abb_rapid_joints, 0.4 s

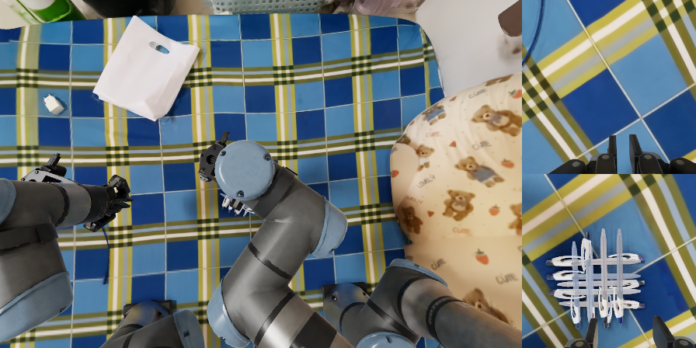R joints -40 -94 -116 -60 90 -9, 403 -30 144, 0 0 -100, 85 -52 0, 51. L joints -72 -77 -130 -63 90 -41, 378 290 154, 0 1 -100, 85 -52 0, 15. Camera 370 -43 718, 10 -4 -99, -7 -100 3
T_ROB_R: MoveAbsJ [-40.0,-94.3,-116.2,-59.6,90.0,-8.8], vmax, fine, tool0;
T_ROB_R: g_MoveTo 50.9;
T_ROB_L: MoveAbsJ [-71.9,-77.2,-130.1,-62.8,90.2,-40.6], vmax, fine, tool0;
T_ROB_L: g_MoveTo 14.9;

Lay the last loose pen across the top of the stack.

T_ROB_R: MoveAbsJ [-40.2,-92.3,-115.9,-61.6,90.0,-9.0], vmax, fine, tool0;
T_ROB_R: g_MoveTo 49.8;
